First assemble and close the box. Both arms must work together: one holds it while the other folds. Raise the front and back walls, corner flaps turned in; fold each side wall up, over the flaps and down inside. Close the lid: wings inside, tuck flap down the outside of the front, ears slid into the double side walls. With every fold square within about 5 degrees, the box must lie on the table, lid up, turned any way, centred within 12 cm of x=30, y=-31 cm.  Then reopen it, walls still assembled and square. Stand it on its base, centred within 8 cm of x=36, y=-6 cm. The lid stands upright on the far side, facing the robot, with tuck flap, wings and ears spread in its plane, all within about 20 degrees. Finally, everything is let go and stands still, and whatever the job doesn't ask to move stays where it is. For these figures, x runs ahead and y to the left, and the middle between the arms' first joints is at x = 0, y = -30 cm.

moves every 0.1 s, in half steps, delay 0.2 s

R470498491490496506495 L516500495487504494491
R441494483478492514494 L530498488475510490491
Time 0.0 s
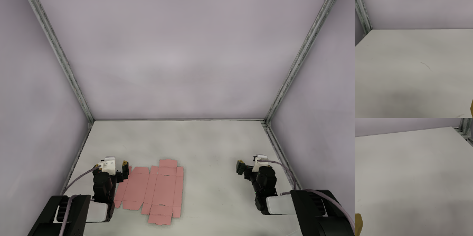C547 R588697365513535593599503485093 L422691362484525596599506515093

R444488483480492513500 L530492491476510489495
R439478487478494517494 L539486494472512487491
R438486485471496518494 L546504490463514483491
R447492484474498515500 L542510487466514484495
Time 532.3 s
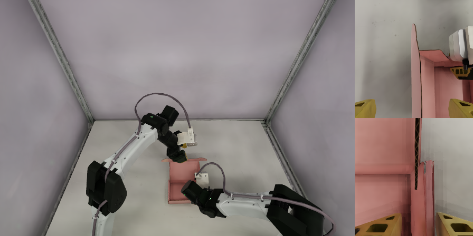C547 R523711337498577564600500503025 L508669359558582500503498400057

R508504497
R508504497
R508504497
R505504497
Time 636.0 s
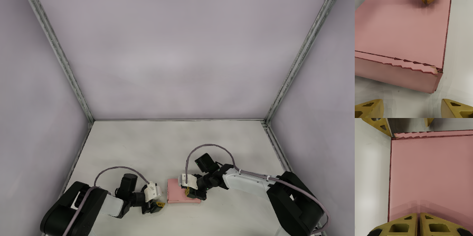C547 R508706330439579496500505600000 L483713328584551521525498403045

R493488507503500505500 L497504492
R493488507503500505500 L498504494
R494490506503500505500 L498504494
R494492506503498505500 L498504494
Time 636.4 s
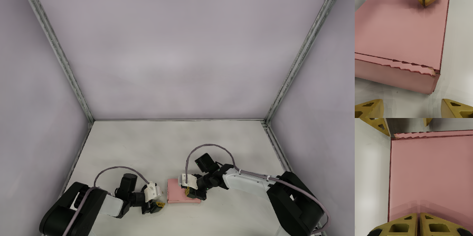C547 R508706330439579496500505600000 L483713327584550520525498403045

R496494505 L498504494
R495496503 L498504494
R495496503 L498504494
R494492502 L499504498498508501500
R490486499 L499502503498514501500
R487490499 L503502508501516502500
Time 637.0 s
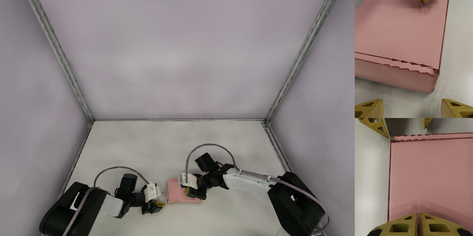C547 R508705330439579497500504600000 L483713327584550520525497403045

R483496499 L506500513503516501500
R483506496 L509508506498516501500
R485512498 L508514502496516500500
R488516500 L509512503496512500500
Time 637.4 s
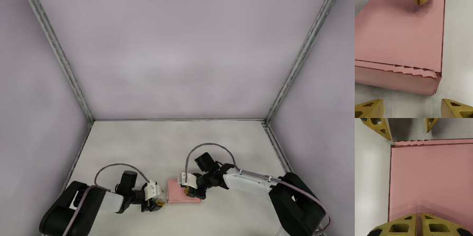C547 R507704330438578497500503600000 L483712328585550516518500402045

R489520502 L508512502496508500500
R491522501 L507510503496504500500
R494526499 L507508503
R497530495 L506508506
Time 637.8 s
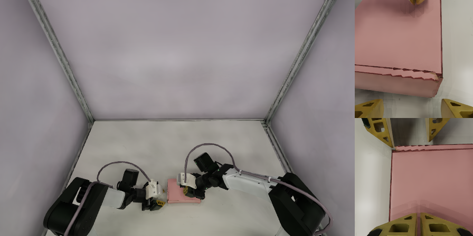C547 R506703330437578498500503600000 L484713328586550511514499401045

R500532493 L506508506
R502534489 L506508506
R505534485 L505508504
R505536482 L503506505
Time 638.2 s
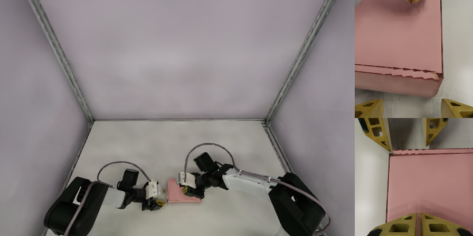C547 R505703331436577499500501600000 L484713329586550511514499401045

R506536480495498496500 L503506505
R504534481495498496500 L503506505
R504532483 L505506504
R505530485 L505506504
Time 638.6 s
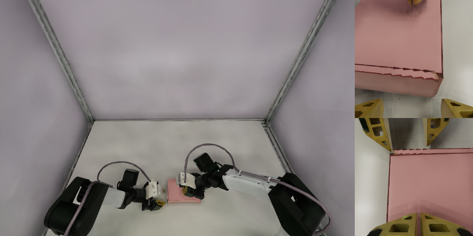C547 R505703331436577499500501600000 L484713328586550511514499401045

R506530487 L506506506
R506530487 L504506507
R506532487 L504506507
R506532487 L504506507
R505528490 L505508504
R503524491 L505508504
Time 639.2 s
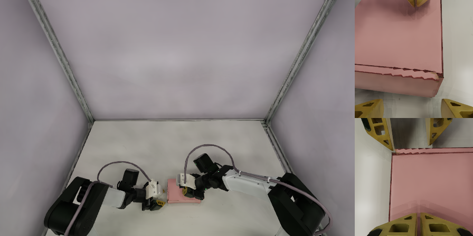C547 R505704330436577498499502600000 L484713329586550511514499401045

R503524491 L504506502
R503524491 L504504502
R503524491 L504504502
R503524491 L504504502
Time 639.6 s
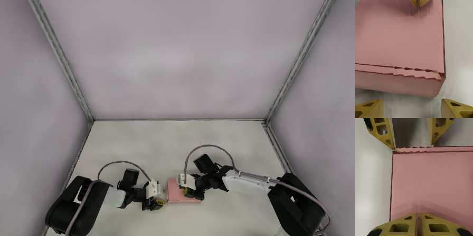C547 R505704330436577498499502600000 L484713329586551511514498401045

R503524491 L504504502
R505522492 L504504502
R504518495 L502504503
R503514498 L504504502
R502510499
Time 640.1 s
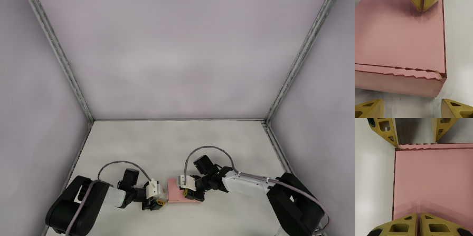C547 R505706329437577498499502600000 L484713329586551511514498401045

R502510499
R502510499
R503510498
R503510498
R503510498
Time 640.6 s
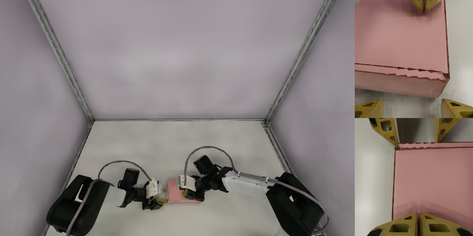C547 R505706329436577498499502600000 L484714329586551511514498401045

R503510498
R503510498
R502510496
R502510496
R504510495
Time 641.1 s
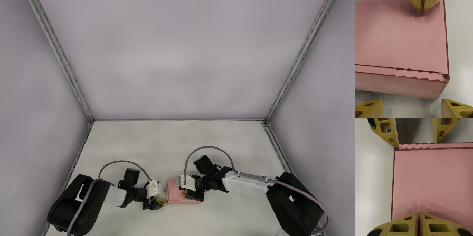C547 R505706329436577498499502600000 L485714329586551510513498401045

R504510495
R504510495
R505512492 L502500499
R506512491
R505514490 L503500498
R507514488
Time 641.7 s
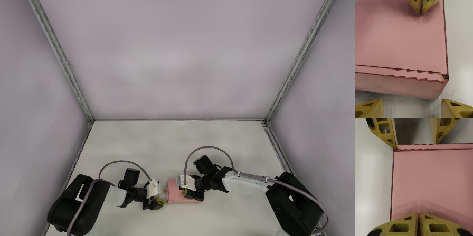C547 R505706329436577498499501600000 L485714329586551510513497401045

R509514487 L502500499
R509516487497500495500
R510514486497500495500
R510514486496500493500
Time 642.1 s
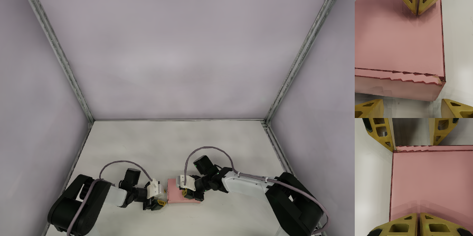C547 R505706329435576499499501600000 L485714329586551509512497401045

R510516486496500493500
R512516485496500493500
R512514485496500493500
R512514485496500493500
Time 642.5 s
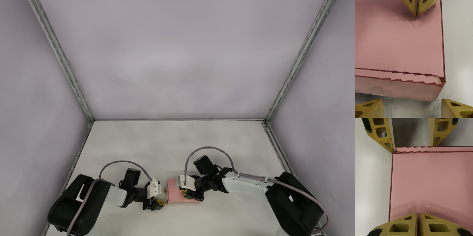C547 R505706329435576499499500600000 L485714329586551509512497401045

R512516485495500492500
R512516485495500492500
R512514485495500492500
R512514485495500492500
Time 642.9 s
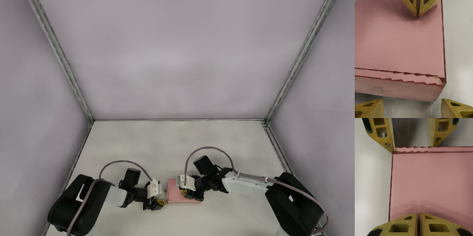C547 R504706329435576499499500600000 L485714329586550509513497401045

R512516485495500492500
R512514485495500492500
R512514485495500492500
R512514485495500492500
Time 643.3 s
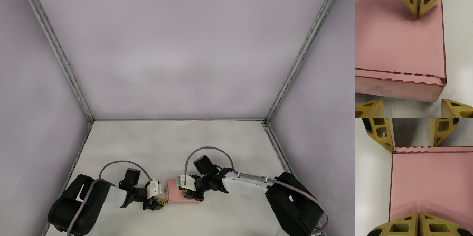C547 R504706329435576499499500600000 L485714329586550510513497401045

R512514485495500492500
R512516485495500492500 L499500503
R512516485495500492500 L499500506
R512514485495500492500 L502500506
R512514485495500492500 L503500505
R512516485495500492500 L504500507
R512516485495500492500 L506500506
R512514485495500492500 L507498507
R512514485495500492500 L507498507502500499500
R512514485495500492500 L505496508
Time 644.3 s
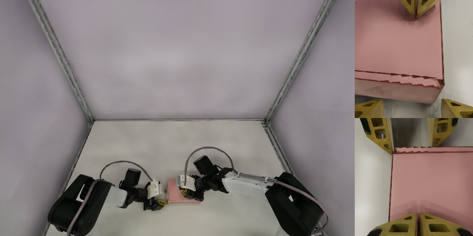C547 R504706329435576499499500600000 L486714329586550509512497401045

R512516485495500492500 L505496508
R512514485495500492500 L504496507
R512514485495500492500 L504498507
R512516485495500492500 L503498508
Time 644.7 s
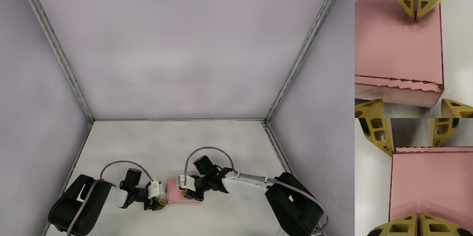C547 R504706329435576499499500600000 L486713329586550509512497401045

R512516485495500492500 L503498508
R512514485495500492500 L503498508
R512514485495500492500 L503498508
R512514485495500492500 L502498506
R512514485495500492500 L502498506
R512514485495500492500 L502498506
R512514485495500492500 L502498506
R512514485495500492500 L502498506
R512514485495500492500 L502498506
R512516485495500492500 L502498506
R512514485495500492500 L502498506
R512514485495500492500 L502498506
R512516485495500492500 L500498504
R512514485495500492500 L500498504
R512516485495500492500 L500498504
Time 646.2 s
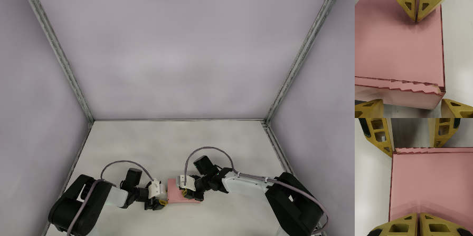C547 R504706329435576499499500600000 L487713329586550509512497401045

R512514485495500492500 L500498504
R512516485495500492500 L500498504
R512514485495500492500 L500498504
R512516485493500493500
R512516485493500493500
R512516485493500493500
R512516485493500493500
R512516485493500493500
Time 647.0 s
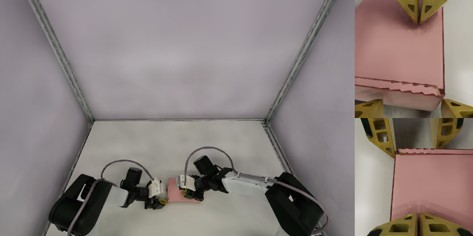C547 R504706330435576499499500600000 L487713330586550510512498401045

R512514485493500493500
R514520484494502490500 L496504498498504501500
R516524485494502490500 L494506499
R521530484491502487500 L493506497
R522534483490502485500 L492506495
R522534483490502485500 L492506495
R526540481489502483500 L493506497
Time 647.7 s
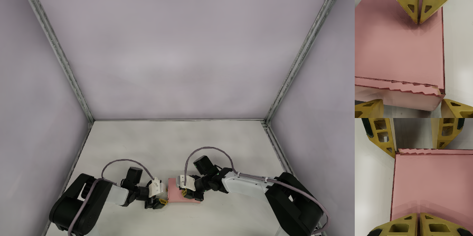C547 R504706330435576499499500600000 L487713330586550509511497401045

R528544480488502481500 L493506497
R528544480488502481500 L493504497
R531550478485502481500 L494504499
R534554476484502479500 L494504499
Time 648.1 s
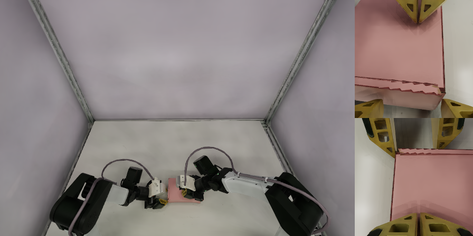C547 R504706330435576499499500600000 L487713330586550508510498401045

R534554476484502479500 L494504499
R534554476484502479500 L494504499
R534554476484502479500 L494504499
R534554476484502479500 L494504499
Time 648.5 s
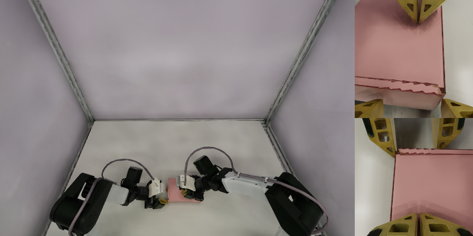C547 R504706330435576499499500600000 L487713330586550508510498401045

R534554476484502479500 L494504499
R534554476484502479500 L496502500
R534554476484502479500
R534554476484502479500
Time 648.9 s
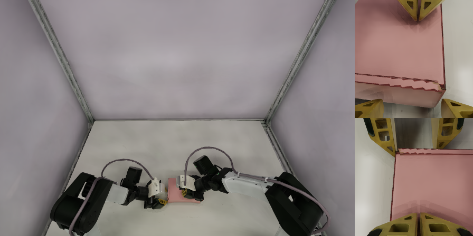C547 R504706330435576499499500600000 L487713330586550507510497401045

R534554476484502479500
R534554476486502478500 L501502494
R534554476486502478500 L500502493
R534554476484502479500 L500502493
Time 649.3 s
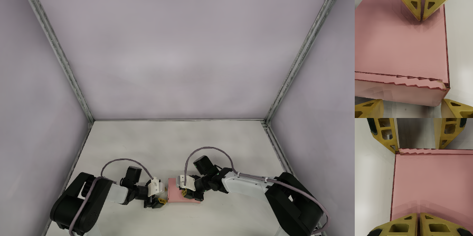C547 R504706330435576499499500600000 L486713330586550508510498401045

R534554476484502479500 L500502493
R534554476486502478500 L500502493
R534554476484502479500 L500502493
R534554476484502479500 L500502493
R534554476486502478500 L501502494
R534554476486502478500 L501502494
R534554476484502479500 L500502496
R534554476484502479500 L498502497
R534554476486502478500 L498502497
R534554476486502478500 L500502496
R534554476486502478500 L500502496
R534554476484502479500 L500502496
R534554476484502479500 L500502496
R534554476486502478500 L500502496
R534554476484502479500 L500502496
R534554476484502479500 L500502496
R534554476486502478500 L501502497
R534554476486502478500 L503502498
R534554476486502478500 L504502500
R534554476486502478500 L506502498
R534554476484502479500 L506502498
R534554476484502479500 L509500499
R534554476486502478500 L509500499
R534554476486502478500 L507500500
R534554476486502478500 L507500500
R534554476484502479500 L507498500
R534554476486502478500 L507500500
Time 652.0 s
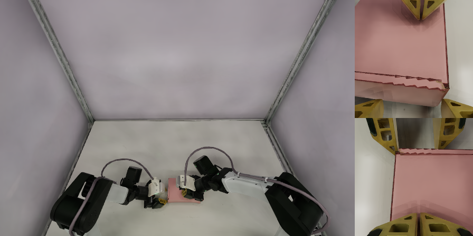C547 R504706330435576499499500600000 L486713330586550508510497401045

R534554476486502478500 L507498500
R534554476486502478500 L507498500
R534554476486502478500 L507500500
R534554476484502479500 L507498500
R534554476484502479500 L507498500
R534554476486502478500 L507500500
R534554476486502478500 L507498500
R534554476484502479500 L507498500
R534554476484502479500 L507500500
R534554476486502478500 L507498500
R534554476486502478500 L507498500
R534554476484502479500 L507498500
R534554476484502479500 L507498500
R534554476486502478500 L507500500
R534554476486502478500 L507498500
R534554476486502478500 L506498498
R534554476486502478500 L506500494
R534554476486502478500 L506498491
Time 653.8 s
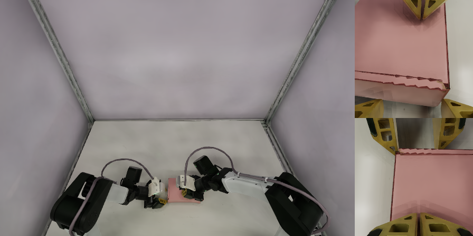C547 R504706330435576499499500600000 L486714330586551508511497401045

R534554476484502479500 L507498488
R534554476484502479500 L507496488
R534554476486502478500 L507492488
R534554476486502478500 L505488490
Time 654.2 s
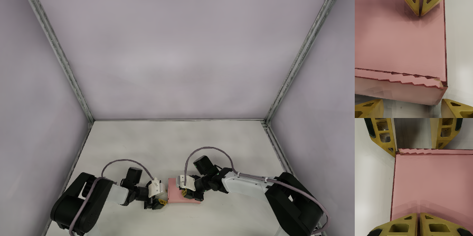C547 R504706330435576499499500600000 L486714330585552508512496401045

R534554476486502478500 L500486493
R534554476486504478500 L501484497506502498500
R534554476484502479500 L503484501508502497500
R534554476484502479500 L501484502506500498500
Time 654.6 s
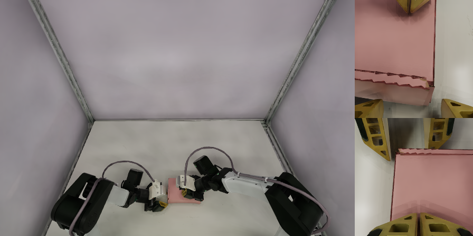C547 R504706330435576499499500600000 L487715327585552506511495401045

R534554476486502478500 L501486502506500498500
R534554476486502478500 L501486502506500498500
R534554476486502478500 L501488502506500498500
R534554476486502478500 L501488502506500498500
R534554476486504478500 L501488502
R534554476486502478500 L500488500
R534554476486502478500 L500488500505502497500
R534554476486502478500 L501488502
R534554476486502478500 L501490502
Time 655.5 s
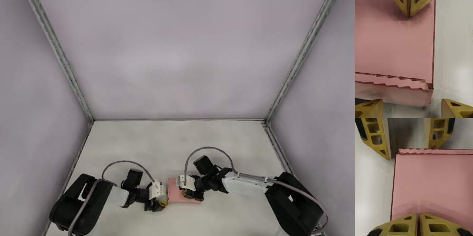C547 R504706330435576499499500600000 L487714327585552507511496401045

R534554476486504478500 L500490500
R534554476486502478500 L501490502
R534554476486502478500 L501490502
R534554476486502478500 L501490502
R534554476486504478500 L501490502
R534554476486502478500 L501490502
R534554476486502478500 L500490500
R534554476486502478500 L500490500
R534554476486504478500 L502492499
R534554476486502478500 L502494499
R534554476486502478500 L500494500
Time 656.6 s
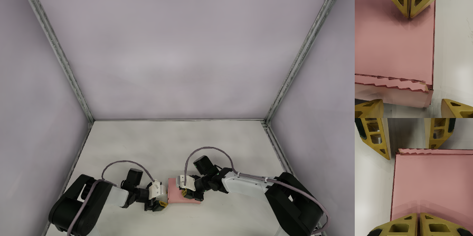C547 R504706330435576499499500600000 L487714328585552507511496401045

R534554476486502478500 L500494500
R534554476486504478500 L502494499
R534554476486502478500 L497496502
R534554476486502478500 L492500503
R534554476486502478500 L492500505
R534554476486504478500 L493500507
R534554476486502478500 L495502510
R534554476486502478500 L498502511
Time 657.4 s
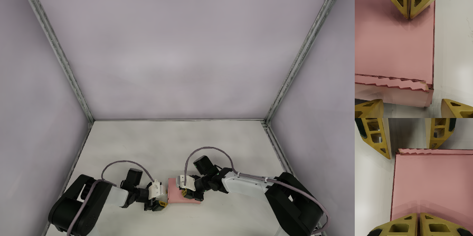C547 R504706330435576499499500600000 L487714328586551507510498401045

R534554476486504478500 L499504510
R534554476484502479500 L499508506
R534554476486502478500 L499510503
R534554476486502478500 L498510501493500500500
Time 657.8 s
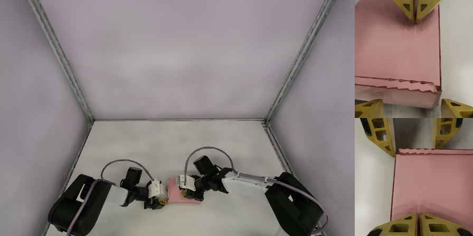C547 R504706330435576499499500600000 L487713329586551508510500400045

R534554476486502478500 L498510501
R534554476486502478500 L498510501
R534554476486502478500 L498510501
R534554476486502478500 L498508501
R534554476486502478500 L498510501
R534554476486502478500 L498508501
R534554476486502478500 L497506499
R534554476486502478500 L497506499
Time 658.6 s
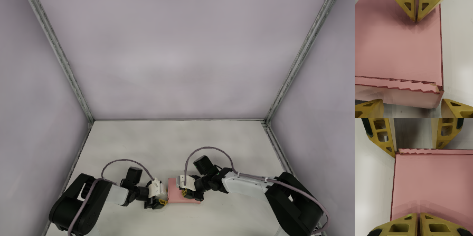C547 R504706330435576499499500600000 L487713330586551508510499400045

R534554476484502479500 L498506501
R534554476486502478500 L498506501
R534554476486502478500 L498506501
R534554476486502478500 L497506499
R534554476486502478500 L497506499
R534554476486502478500 L497506499
R534554476486502478500 L497506499
R534554476486502478500 L497506499
R534554476486502478500 L498506501
R534554476486504478500
R534554476486502478500
R534554476486502478500
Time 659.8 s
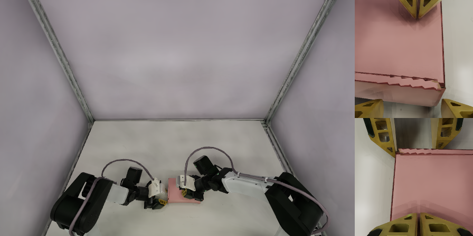C547 R504706330435576499499500600000 L486714330586551507510497401045

R534554476486502478500
R534554476486502478500 L497500499
R534554476486504478500 L496500500
R534554476486502478500
R534554476486502478500
R534554476486502478500 L500500500
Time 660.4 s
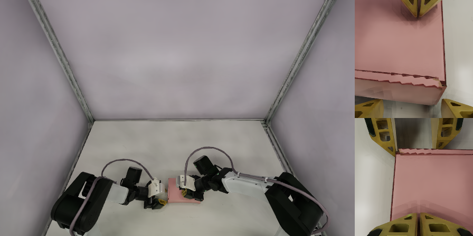C547 R504706330435576499499500600000 L486714330586551507510497401045

R534554476486502478500 L501500502
R534554476486504478500
R534554476486502478500
R534554476486502478500
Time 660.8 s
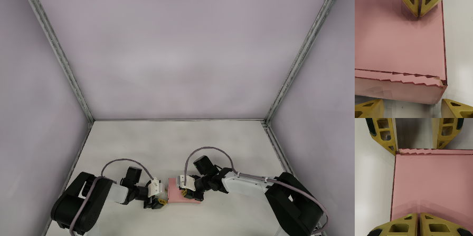C547 R504706330435576499499500600000 L486714330586551507510497401045

R534554476486502478500
R534554476486504478500
R534554476486502478500
R534554476486502478500
R534554476486504478500
R534554476486502478500
R534554476486502478500 L503500501
R534554476486502478500 L504500500
R534554476486502478500 L506500501
R534554476486502478500 L508498502
R534554476486502478500 L509498503
R534554476486502478500 L509498503
R534554476486502478500 L509498503
R534554476486502478500 L508498505
R534554476486502478500 L508496505
R534554476486504478500 L508496505
R534554476486502478500 L508496505
R534554476486502478500 L508496505
R534554476486502478500 L508496505
R534554476486502478500 L508496505
R534554476486502478500 L506496506
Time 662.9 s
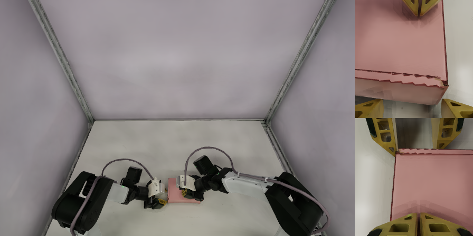C547 R504706330435576499499500600000 L486714330586551506510496401045

R534554476486502478500 L504496507
R534554476486502478500 L504496507
R534554476486504478500 L504496507
R534554476486502478500 L504496507
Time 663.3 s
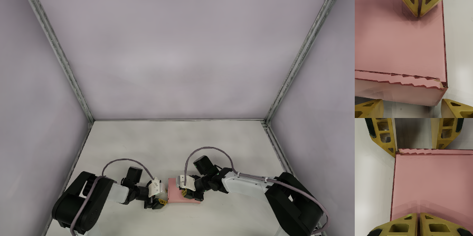C547 R504706330435576499499500600000 L486714330586551506510495401045

R534554476486502478500 L504496507
R534554476486502478500 L504496507
R534554476486502478500 L504496507
R534554476486502478500 L503496505
R534554476486502478500 L503496505
R534554476486502478500 L503496505
R534554476486502478500 L499498503
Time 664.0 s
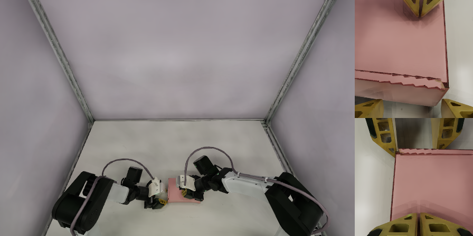C547 R504706330435576499499500600000 L486714330586551506510495401045

R534554476486504478500 L494498502
R534554476486504478500 L492496503
R534554476486504478500 L491496504
R534554476486502478500 L491496504
R534554476486502478500 L491496504
R534554476486502478500 L493496504
R534554476486502478500 L493496504
R534554476486502478500 L493496504
R534554476486504478500 L493496504
R534554476486502478500 L493496504
R534554476486502478500 L495496503
R534554476486502478500 L495496503
R534554476486502478500 L495496503
R534554476486502478500 L495496503
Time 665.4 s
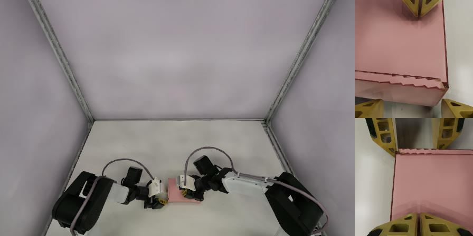C547 R504706330435576499499500600000 L486714330586551506510496401045

R534554476486502478500 L495496503
R534554476486502478500 L495496503
R534554476486504478500
R534554476486502478500 L498500494
